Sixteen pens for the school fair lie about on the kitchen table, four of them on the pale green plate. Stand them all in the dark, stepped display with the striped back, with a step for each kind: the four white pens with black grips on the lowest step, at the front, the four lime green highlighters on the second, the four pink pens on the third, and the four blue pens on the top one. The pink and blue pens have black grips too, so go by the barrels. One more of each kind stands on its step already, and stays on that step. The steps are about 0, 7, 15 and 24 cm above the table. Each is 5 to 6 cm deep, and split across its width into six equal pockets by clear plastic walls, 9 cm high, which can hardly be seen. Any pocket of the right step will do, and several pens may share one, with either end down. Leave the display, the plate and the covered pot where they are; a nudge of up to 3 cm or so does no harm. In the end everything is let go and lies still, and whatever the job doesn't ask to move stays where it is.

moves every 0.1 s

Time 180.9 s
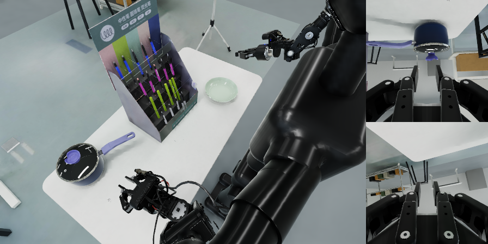C556 R566666469434548558428482433023e637581433 L443668298424548545552502586030e499582239

hold
hold
hold
hold
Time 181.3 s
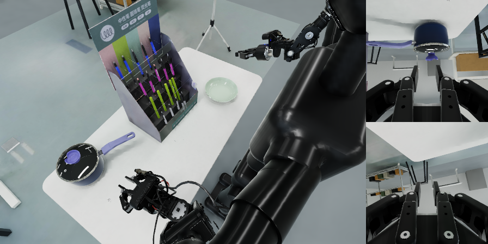C556 R566666469434548558428482433023e637581433 L443668298424548545552502586030e499582239

hold
hold
hold
hold
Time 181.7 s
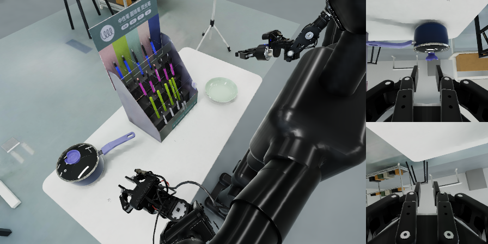C556 R566666469434548558428482433023e637581433 L443668298424548545552502586030e499582239

done
